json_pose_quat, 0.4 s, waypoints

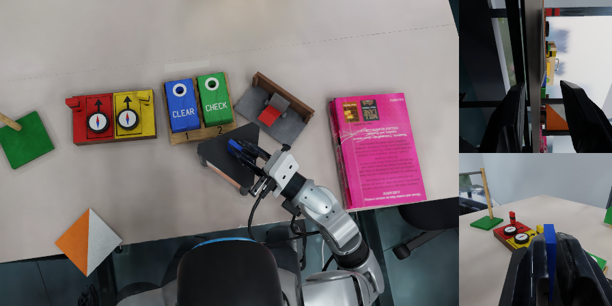R 261 -29 187, 67 74 2, 74 -67 -1, 8. L 36 295 0, 100 -6 0, 0 0 100, 28. Camera 81 0 921, 22 -2 -97, -10 -100 0
{"right": {"position": [0.261, -0.029, 0.187], "rotation": [0.291, -0.642, -0.281, -0.651], "gripper": 0.008}, "left": {"position": [0.036, 0.295, 0.000], "rotation": [0.514, 0.514, 0.486, 0.485], "gripper": 0.028}}

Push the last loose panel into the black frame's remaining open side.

{"right": {"position": [0.262, -0.030, 0.185], "rotation": [0.286, -0.643, -0.277, -0.654], "gripper": 0.000}, "left": {"rotation": [0.515, 0.514, 0.489, 0.481], "gripper": 0.027}}
